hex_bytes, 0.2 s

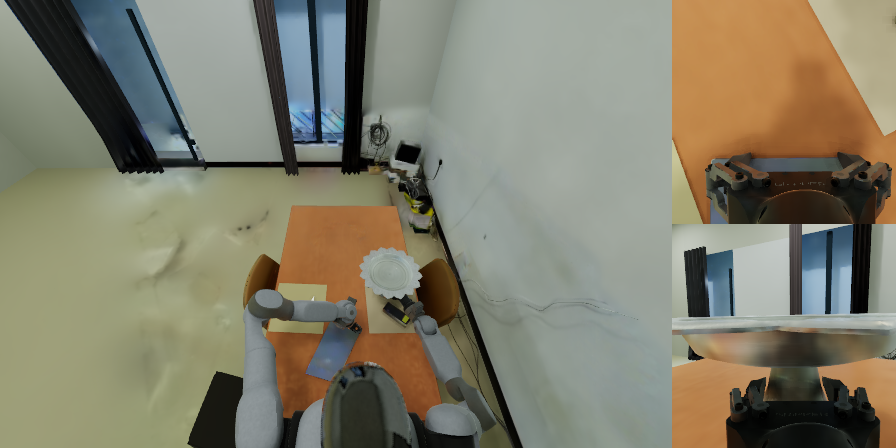R 266 1169 733, -43 4 90, 90 0 43, 67. L 48 1299 524, 9 98 18, 90 0 -44, 102. Camera 1300, -1 72 70, 100 1 0

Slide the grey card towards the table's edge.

800800800800800800BED7D48017F780E7FC824000
